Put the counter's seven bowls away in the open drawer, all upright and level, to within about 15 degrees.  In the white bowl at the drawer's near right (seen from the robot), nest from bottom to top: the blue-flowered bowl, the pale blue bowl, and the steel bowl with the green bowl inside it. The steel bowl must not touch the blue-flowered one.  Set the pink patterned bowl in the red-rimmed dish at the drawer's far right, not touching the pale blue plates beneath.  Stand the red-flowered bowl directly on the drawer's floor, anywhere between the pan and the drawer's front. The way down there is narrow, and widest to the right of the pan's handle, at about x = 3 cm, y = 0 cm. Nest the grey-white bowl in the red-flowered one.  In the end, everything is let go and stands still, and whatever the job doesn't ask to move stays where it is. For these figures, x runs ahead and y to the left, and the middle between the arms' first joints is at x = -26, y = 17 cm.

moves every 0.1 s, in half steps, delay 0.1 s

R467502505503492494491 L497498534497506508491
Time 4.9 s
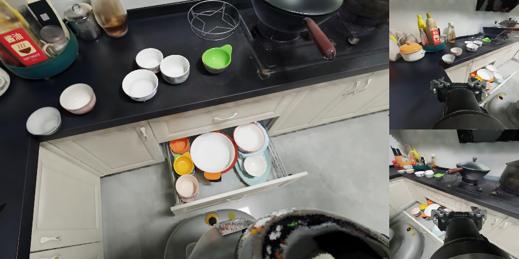C564 R647630334445555563574497567104e660627211 L371635270523557579596501472104e413624154

R434506510506482489491 L496496568496510516491
R393508514511472483479e503476507 L498494607495516521478e441460568
R372510517511468481483e506466511 L493492624494520527483e432464591
R360518515510466477474 L494496635492522529473
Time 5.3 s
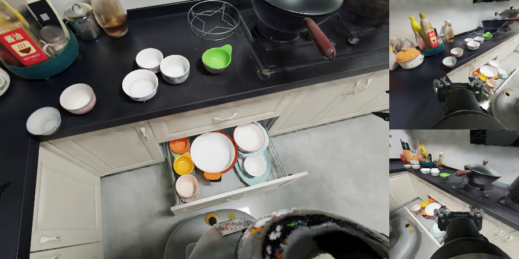C564 R632630337442556559564487576088e660625213 L369634286521563575593512464088e405621165

R358516517512464477481 L493492637492520527481
R358512515512462477474 L494488633492522529473
R360510515513464478482e514478567 L496486631492524529482
R360510517513464480478e512478579 L501488597494522525481
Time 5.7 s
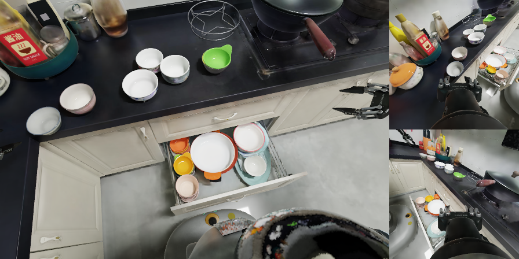C564 R604633341438561549540471587059e663622223 L367634313517573566581528448057e391621191

R360512513511464479486 L504488565495522521489e489478575
R360508515512464477484 L501492536492520523487
R362504515512464477490 L503494531492522527492
R360502515513464480491 L508492513490524529491
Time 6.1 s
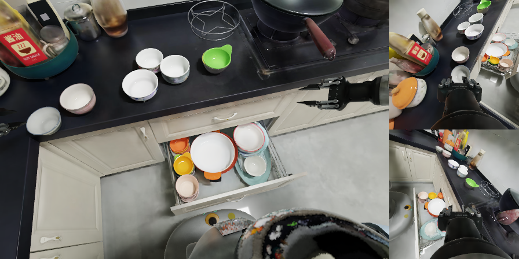C564 R577634345437567539512459590037e664620245 L368634326514579560565538435040e388617208

R362500515513464480495 L508500499488524528494
R362500513511464479500 L511502483488524528494
R362494517511464481500 L514502472488526528500
R366492518513466482500e424466638 L518504460488528528500
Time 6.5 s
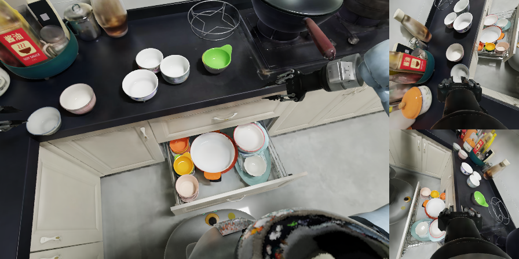C564 R548635349439574529482451585031e656619276 L370634325507586550544543421031e389608209

R367494520513466480500e412448624 L519504454488528528500
R369494523513466478500 L520506450488526528500
R367494522511466479500 L520504448488526528500
R369496523511468479500 L513500470493516517500
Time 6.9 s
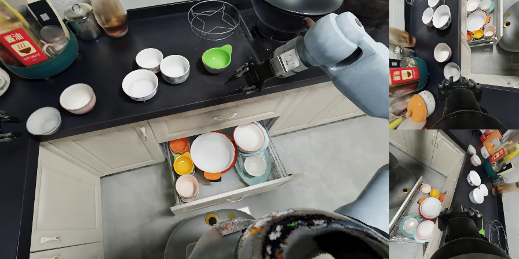C564 R520634353444580522454448572031e636611302 L373635316498591542518541411030e391600203

R371496525511468479500e374424570 L505498491497504506500
R369496525511468479500e367414553 Le509472491
R374494531513470480500 Le512466490
R376494530513470480500 L495498495
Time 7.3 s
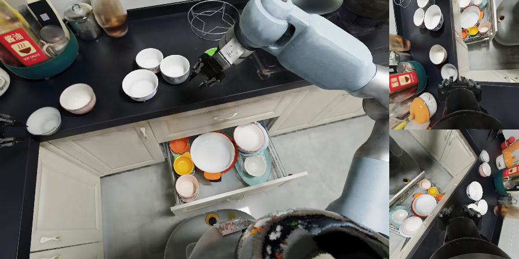C564 R493634356452586516430452552031e609597317 L375635314495592540513540409030e393596200

R381496526511472481500
R408494522508480485500e383442496
R432496522506486489500e411444484 Le514466490
R472492524505496495500 Le514466490
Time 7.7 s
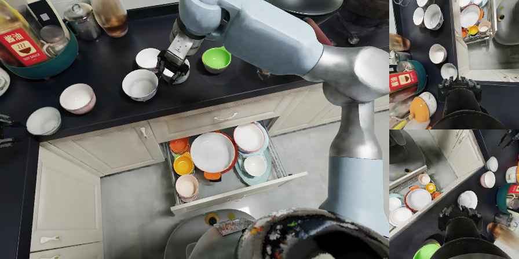C564 R470634359460591513415458533031e583588321 L375635313495592540512540409030e394594199

R492496511 L495500495
R503498507
hold
hold
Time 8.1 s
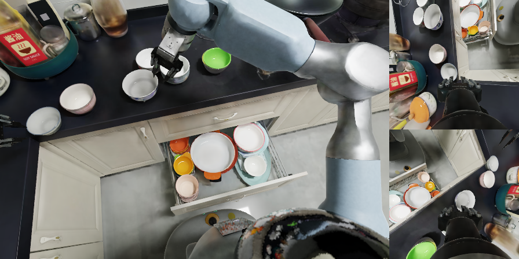C564 R468633361461591514415459532031e578585320 L374635313495592540513540409030e395590198

hold
R487526504 L497528510
R471552508 L495558519
R469566503 L497572520
R475558502e480502501 L499562518e503488509
R481548505e484496498 L497550518e505480509
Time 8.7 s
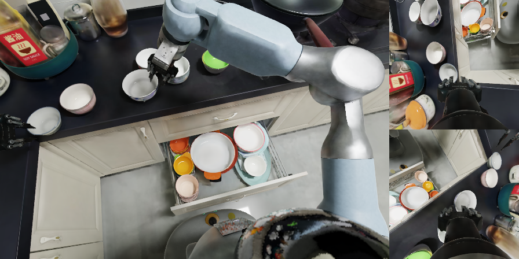C564 R463642363461591514415458532031e575588321 L373645317495591540513541410030e394592199

R485544506 L496546514
R490524500500498498469 L499528506498500500470
R496512499500498498469 L500510500500500500470
R498502500500500500480 L500500500500500500481
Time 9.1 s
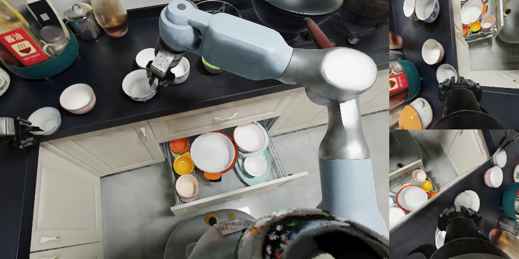C564 R461648364462591514415459532013e573588321 L373652320495592540513540409011e395590201

hold
hold
R496500497
R496500497
